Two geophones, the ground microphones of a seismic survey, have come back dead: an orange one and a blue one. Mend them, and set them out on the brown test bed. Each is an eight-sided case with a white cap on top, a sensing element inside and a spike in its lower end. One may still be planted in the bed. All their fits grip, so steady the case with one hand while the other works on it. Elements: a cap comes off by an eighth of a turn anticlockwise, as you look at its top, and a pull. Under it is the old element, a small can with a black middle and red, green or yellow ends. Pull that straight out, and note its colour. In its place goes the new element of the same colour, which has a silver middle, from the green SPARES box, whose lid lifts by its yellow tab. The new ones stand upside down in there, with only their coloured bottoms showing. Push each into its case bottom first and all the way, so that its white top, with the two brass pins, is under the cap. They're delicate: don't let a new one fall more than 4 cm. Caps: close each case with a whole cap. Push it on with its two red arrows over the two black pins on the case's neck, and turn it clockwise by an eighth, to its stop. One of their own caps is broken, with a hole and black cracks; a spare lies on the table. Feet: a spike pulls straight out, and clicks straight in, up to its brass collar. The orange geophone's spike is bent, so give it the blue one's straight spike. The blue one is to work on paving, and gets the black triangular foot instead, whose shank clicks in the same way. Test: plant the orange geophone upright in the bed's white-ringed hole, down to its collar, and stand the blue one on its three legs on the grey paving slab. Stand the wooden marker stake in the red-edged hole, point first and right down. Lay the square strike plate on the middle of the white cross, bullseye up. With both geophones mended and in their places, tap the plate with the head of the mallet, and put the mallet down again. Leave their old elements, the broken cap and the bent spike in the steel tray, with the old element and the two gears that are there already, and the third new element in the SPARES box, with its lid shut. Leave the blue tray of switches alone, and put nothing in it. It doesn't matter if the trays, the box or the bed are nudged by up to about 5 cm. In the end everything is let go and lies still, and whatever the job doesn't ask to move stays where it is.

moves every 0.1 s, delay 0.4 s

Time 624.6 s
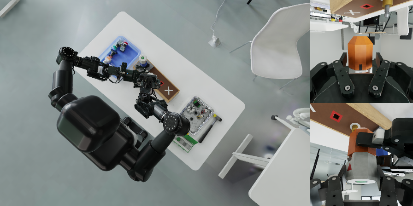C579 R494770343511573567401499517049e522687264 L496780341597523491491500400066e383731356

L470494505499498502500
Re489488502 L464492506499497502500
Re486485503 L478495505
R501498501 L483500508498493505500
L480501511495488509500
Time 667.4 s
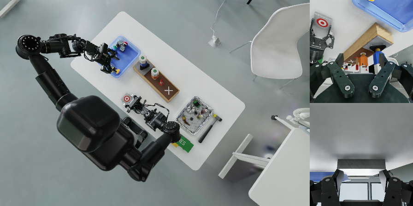C579 R449825321438558553435501424062e524742257 L443778362557582490482501402078e365686348

R541480508500512499490e522487480
R538486507500511499490e518492479
R536490506500510500490
R536490506500510500490
R537489507500511500490
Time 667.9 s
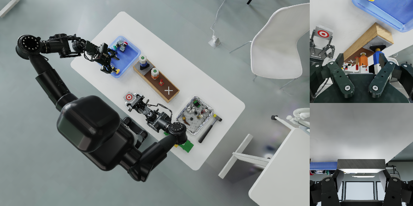C579 R458813322444559559428500431062e531735254 L443778362557582490482501402078e365686348

R536488507501511500490
R536489507501510500490
R537489507500511500490
R537489507500511499490
R536489506501510499490
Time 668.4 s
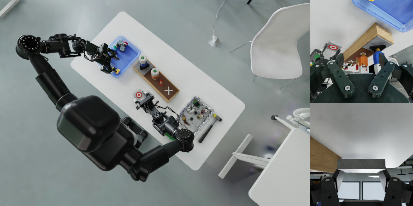C579 R476808325456559568416500445062e538731246 L443778362557582490482501402078e365686348

R537489507501510500490
R536489507500510500490
R537490507500510499490
R538491507501511499490
R538492506501511499490
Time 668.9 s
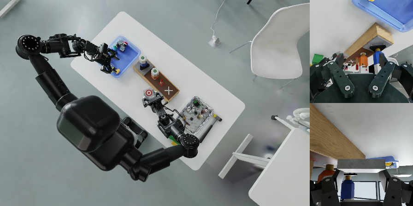C579 R494803328469559574408500461062e541726240 L443778362557582490482501402078e365686348

R538494506500511500490
R537496506500511500490
R533497506501509499490
R524498504501506499490
R515506502500504500490
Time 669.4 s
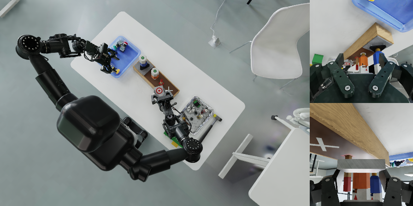C579 R511800330483560578402500479062e544724235 L443778362557582490482501402078e365686348

R509511502500503500490
R506512502
R504510501500501500490
R504509500
R503508500500501500490
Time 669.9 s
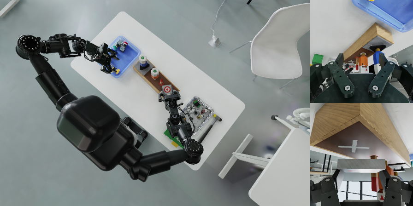C579 R522802332491559580401501489062e544724234 L443778362557582490482501402078e365686348

R503507501
R503506501501501500490
R503506501
R502505500
R501502500
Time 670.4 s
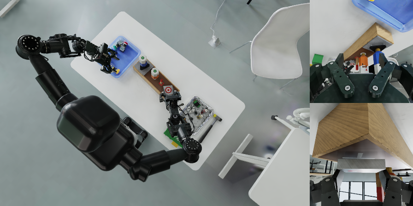C579 R524806332493560580400500491062e543727235 L443778362557582490482501402078e365686348

hold
hold
hold
R500501500500501500518
R500501500500501500518
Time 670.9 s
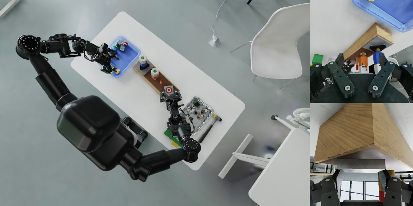C579 R525808332493559581400500491062e542729235 L443778362557582490482501402078e365686348

R500500500500500500516
hold
hold
hold
hold
R510486489498502499500
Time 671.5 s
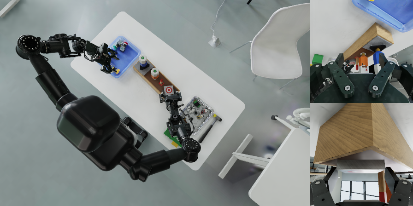C579 R524808332493559581400500491079e543727234 L443778362557582490482501402078e365686348

R518473477497504499500
R530482478496506499500
R535499484495508499500
R535506486494508499500
R522504492496504499500
R522503491497504499500
R528506487495507500500
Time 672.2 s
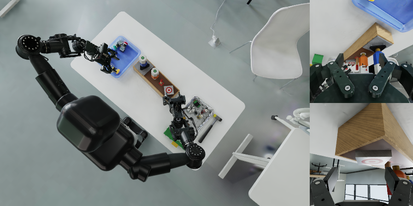C579 R534803324500564577400501499079e545721229 L443778362557582490482501402078e365686348

R536508484494508499500
R522504491497504499500
R521504488497505500500
R526506483495507500500
R534506480494509500500
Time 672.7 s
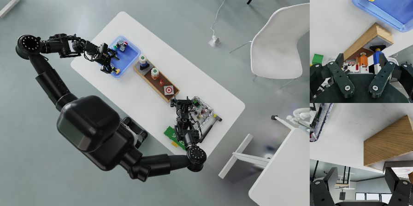C579 R548806318508570571400502510079e546719226 L443778362557582490482501402078e365686348

R520503488496505500500
R520502487497505500500
R525503481495507501500
R532504476494509501500
R520502486497505500500
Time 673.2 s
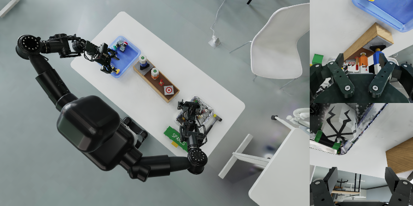C579 R560808311516575564402504520079e546718223 L443778362557582490482501402078e365686348

R518502485497505500500
R522503478496507502500
R529502473495509502500
R519501483497506501500
R517501483497506501500
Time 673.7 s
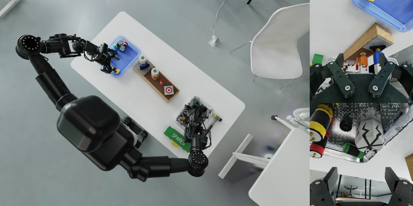C579 R570810303521580556405504530079e547716221 L443778362557582490482501402078e365686348

R520501477496508503500
R527500471495509502500
R517500482497505501500
R515499481498506502500e500501491
R517499475497508503500e499501489
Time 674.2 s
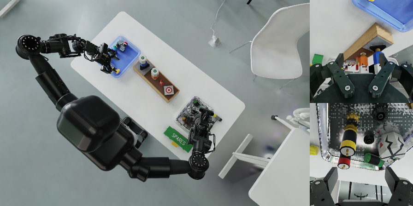C579 R581811292524585547409503542079e547715218 L443778362557582490482501402078e365686348

R522500469497510503500
R514500480498507502500
R512500484498505501500
R511499485498505502500
R511499484498505502500
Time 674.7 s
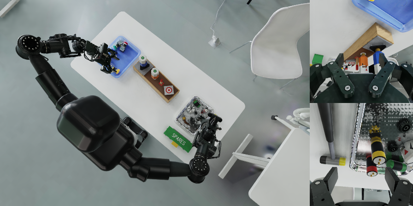C579 R590810280526588539415501553079e547714215 L443778362557582490482501402078e365686348

R509499488499504501500
R507500490499503501500
R505500491
R505500492499502501500
R505501492
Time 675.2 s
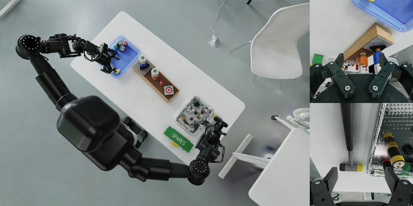C579 R595810273527590534420501560079e546714213 L443778362557582490482501402078e365686348

R504501492499502501500
R504501492499503501500
R503500495
R501500497
hold
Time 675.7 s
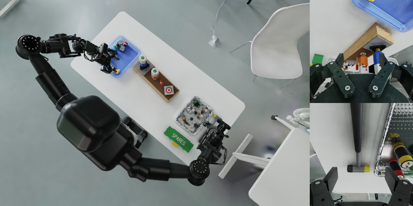C579 R597810270527591532422501562079e546714213 L443778362557582490482501402078e365686348

hold
hold
hold
R502513502500500500461
R504523504500500500461
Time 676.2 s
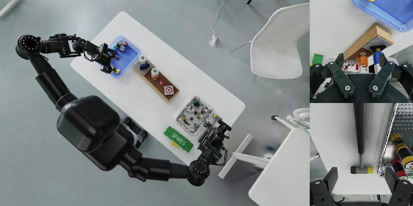C579 R598810268527591531423501564079e546715214 L443778362557582490482501402078e365686348

R501526505500499501473
R499516503500500500492
R500513502
R501513503
R500513503
R500511502
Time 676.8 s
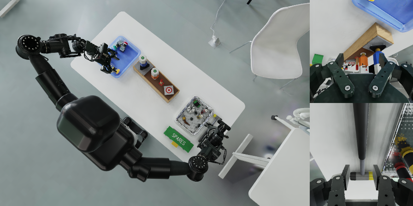C579 R599817269527591531423501564041e546720217 L443778362557582490482501402078e365686348

R500510502
R500509502
R499509502
R500508502
R500507501
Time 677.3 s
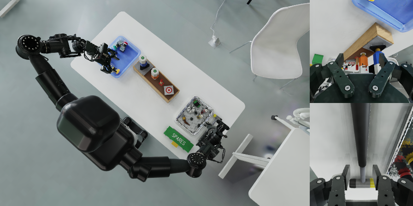C579 R600823270527591532424501565041e545724220 L443778362557582490482501402078e365686348

R499504501
R499502500
hold
hold
R499501501500499501460
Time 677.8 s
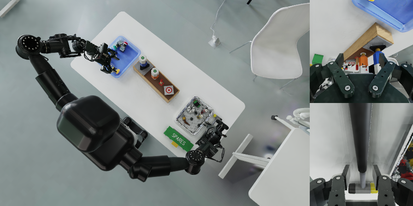C579 R600826271527591532424501565041e545727222 L443778362557582490482501402078e365686348

R499501501500499501460
R499501500499500500473
R499500500499500500485
R499500500500500500485
R499500500500500500485
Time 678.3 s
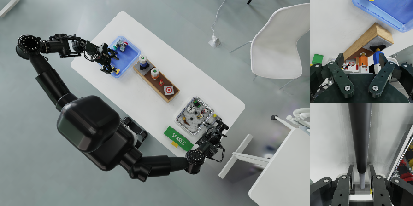C579 R600826271527591532423500564016e545727222 L443778362557582490482501402078e365686348

R499485500
R498470501501500501490
R490463510507502504490
R479466517512504506490
R471475519513504508490
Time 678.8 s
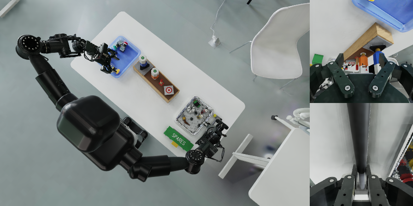C579 R599825271526592530423501564016e545725221 L443778362557582490482501402078e365686348

R473481518513504507490
R479487514510503506490
R478488513509503506490
R475485517511504507490
R477487515510504506490
